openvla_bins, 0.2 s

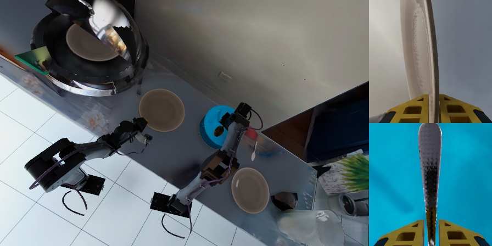R 241 4 1033, 1 4 100, 69 72 -4, 9. L -198 -7 920, 52 -44 73, -49 54 68, 4. Camera 988, 28 -36 -89

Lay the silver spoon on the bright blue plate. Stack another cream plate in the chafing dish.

128 128 128 128 128 128 0 128 129 129 128 127 128 0
